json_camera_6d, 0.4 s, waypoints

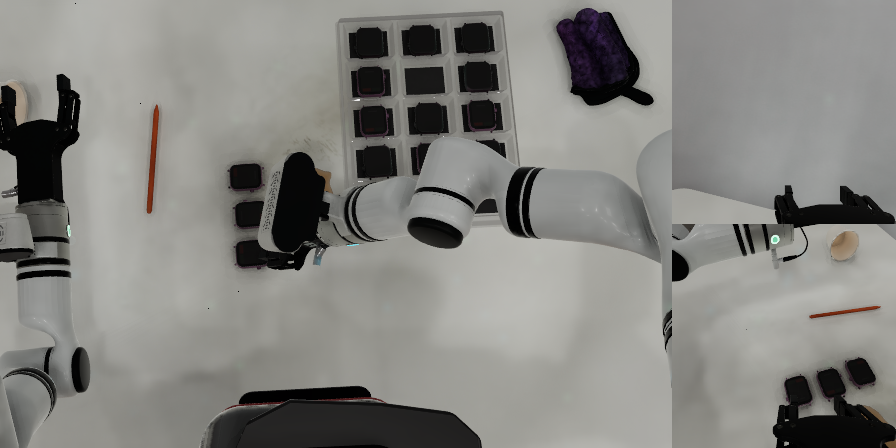R -75 14 1002, -52 12 84, 17 -96 24, 45. L -348 -152 952, -13 -96 24, 97 -17 -15, 62. Camera 1033, 0 -23 -97
{"right": {"position": [-0.075, 0.014, 1.002], "rotation": [-0.835, -0.267, -0.481, 0.168, -0.956, 0.239], "gripper": 0.045}, "left": {"position": [-0.348, -0.152, 0.952], "rotation": [-0.186, -0.217, -0.958, 0.974, -0.168, -0.151], "gripper": 0.062}}

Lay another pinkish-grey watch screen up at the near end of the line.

{"right": {"position": [-0.006, -0.020, 1.008], "rotation": [-0.695, -0.595, -0.404, 0.572, -0.798, 0.191], "gripper": 0.044}, "left": {"position": [-0.348, -0.152, 0.952], "rotation": [-0.186, -0.217, -0.958, 0.974, -0.168, -0.151], "gripper": 0.062}}
